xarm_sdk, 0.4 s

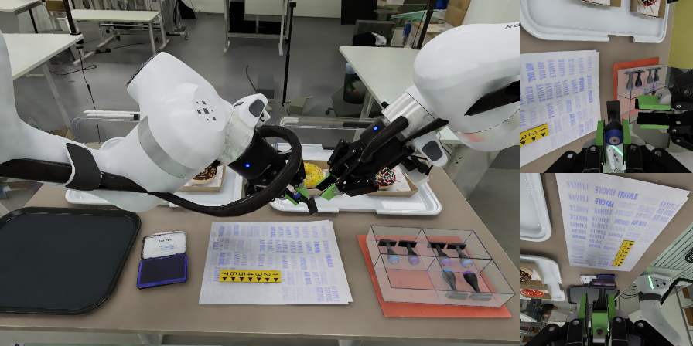R 370 -136 183, -7 62 -78, -98 -17 -5, 24. L 358 -80 179, 8 -70 -71, 8 -71 70, 23. Camera -65 3 573, 78 -1 -63, 1 -100 3
right.set_servo_cartesian([369.6, -135.6, 183.5, -176.7, 38.2, -78.2])
right.set_gripper_position(233)
left.set_servo_cartesian([358.5, -80.2, 178.5, 135.6, 0.2, 6.4])
left.set_gripper_position(220)

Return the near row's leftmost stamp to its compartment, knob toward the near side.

right.set_servo_cartesian([366.9, -136.3, 196.6, -180.1, 39.9, -84.0])
right.set_gripper_position(236)
left.set_servo_cartesian([363.6, -86.4, 184.9, 133.6, -0.1, 6.5])
left.set_gripper_position(0)
